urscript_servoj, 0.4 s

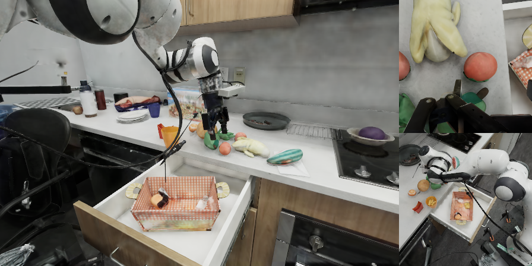R joints -3 38 23 -81 -30 112 -72, 700 114 272, 2 -24 -97, -98 -18 3, 81. Camera 169 -334 556, 64 67 -36, 72 -69 -1
servoj([-0.0557, 0.6680, 0.3955, -1.4142, -0.5193, 1.9482, -1.2637])
rq_move(20)

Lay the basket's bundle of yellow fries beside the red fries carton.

servoj([-0.1382, 0.4430, 0.4100, -1.7691, -0.4202, 2.1030, -1.0448])
rq_move(0)
